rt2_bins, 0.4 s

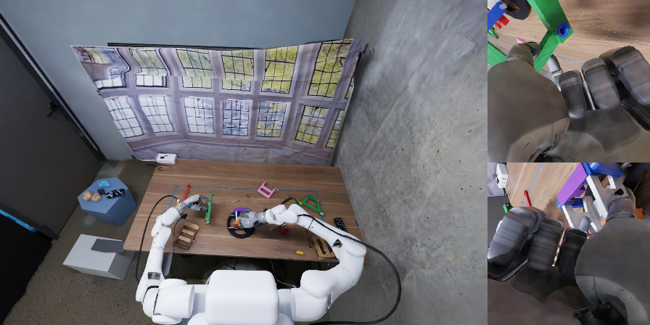R 472 -19 135, 71 6 -70, 10 -99 1, 31, tips -54 -148 232, -51 -188 232, -23 -147 130, -4 -151 127, 16 -156 123. L 554 221 110, -8 -72 -69, 97 10 -22, 14, tips -65 154 221, -65 176 221, -30 149 127, -9 149 125, 11 154 120. Camera -87 5 1293, 65 0 -76, 2 -100 1

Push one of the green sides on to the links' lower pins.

0 128 128 128 128 128 128 172 128 128 128 128 128 128 128 128 128 128 128 128 128 128 128 112 95 118 94 132 138 255 128 128 128 128 128 128 128 128 128 128 128 128 128 128 128
